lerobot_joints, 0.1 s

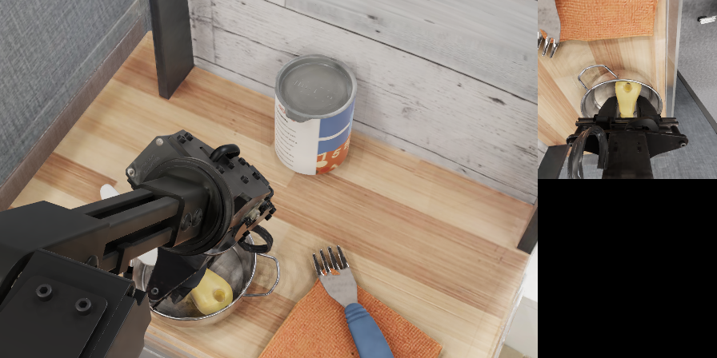R joints 8 6 43 29 41 -95, 236 71 25, 1 27 -96, -98 18 4, 24. Camera 13 -119 600, 47 26 -84, 48 -88 0
{"j1.pos": 7.9, "j2.pos": 5.8, "j3.pos": 43.2, "j4.pos": 29.5, "j5.pos": 41.0, "j6.pos": -95.2, "grip.pos": 46}

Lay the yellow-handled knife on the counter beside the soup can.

{"j1.pos": 10.2, "j2.pos": 3.3, "j3.pos": 40.4, "j4.pos": 25.7, "j5.pos": 44.2, "j6.pos": -67.1, "grip.pos": 0}
